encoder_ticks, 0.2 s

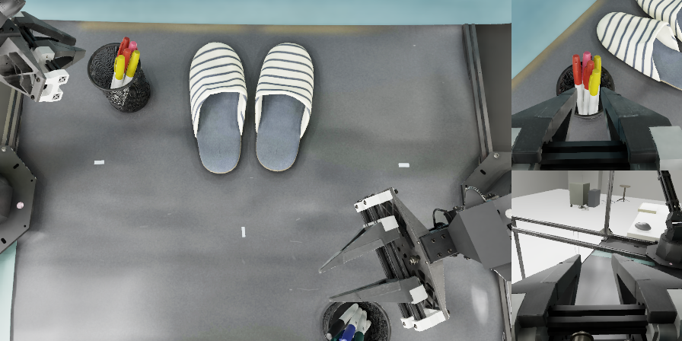R joints 20 -22 61 -3 -44 -3, -135 -105 272, -36 93 8, 93 36 8, 27. L joints 42 -42 55 0 31 -1, 191 252 208, 49 -54 -68, -74 -67 0, 20. Camera -159 -21 784, 28 1 -96, 2 -100 -1
2276,1801,2740,2019,1549,2017,27,2522,1565,2668,2053,2397,2042,20

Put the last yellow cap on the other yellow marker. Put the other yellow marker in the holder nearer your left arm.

2276,1801,2740,2019,1549,2017,27,2525,1568,2663,2042,2396,2052,21
